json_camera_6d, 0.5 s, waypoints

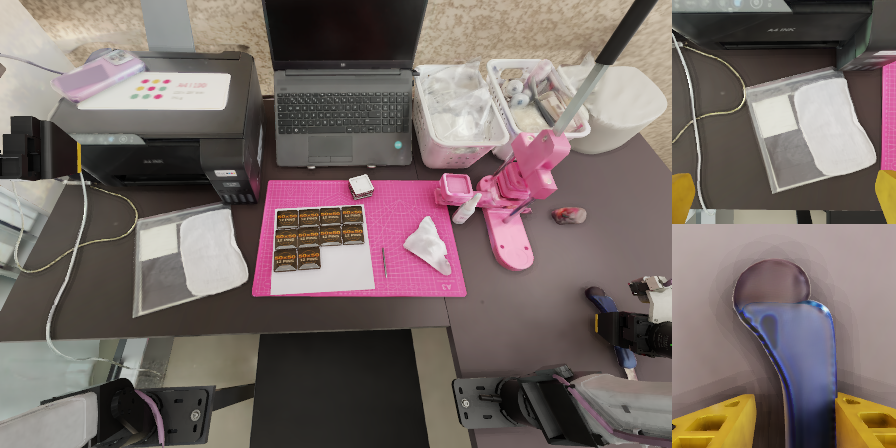R 546 195 528, 2 7 100, 100 8 -3, 36. L -369 -73 318, -5 1 100, 100 -3 5, 94. Camera 562, 2 -48 -88
{"right": {"position": [0.546, 0.195, 0.528], "rotation": [0.078, -0.995, 0.063, 0.997, 0.077, -0.029], "gripper": 0.036}, "left": {"position": [-0.369, -0.073, 0.318], "rotation": [-0.033, -0.999, 0.011, 0.998, -0.032, 0.049], "gripper": 0.094}}

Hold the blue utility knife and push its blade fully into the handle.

{"right": {"position": [0.549, 0.177, 0.495], "rotation": [0.090, -0.993, 0.073, 0.996, 0.088, -0.025], "gripper": 0.000}, "left": {"position": [-0.349, -0.066, 0.319], "rotation": [-0.007, -1.000, -0.014, 1.000, -0.007, 0.005], "gripper": 0.094}}
